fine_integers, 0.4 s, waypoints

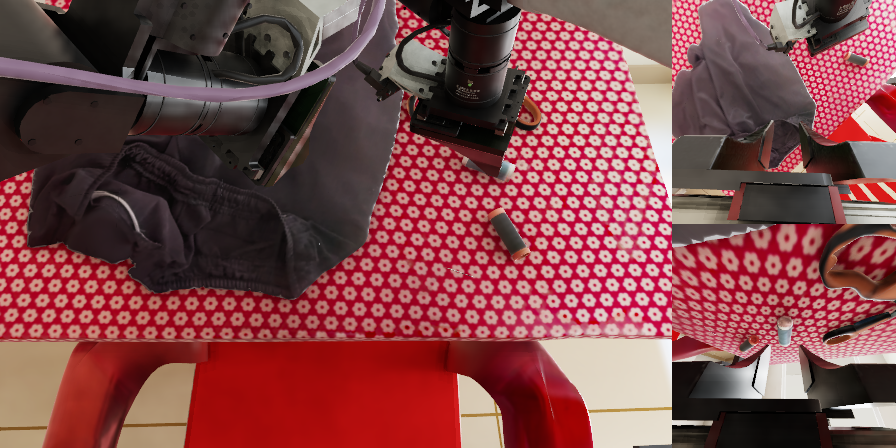R 355 -194 43, -8 -12 -99, 90 -43 -2, 46. L 307 37 154, 45 -53 -72, -76 -65 0, 40. Camera 44 7 552, 40 -3 -92, -4 -100 2
35473,-19363,4339,26019,16406,-2087,4556,30682,3716,15449,24128,-11048,9774,4031

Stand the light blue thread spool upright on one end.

35581,-19039,2440,26251,16224,-1611,4560,30682,3716,15449,24128,-11048,9774,4000
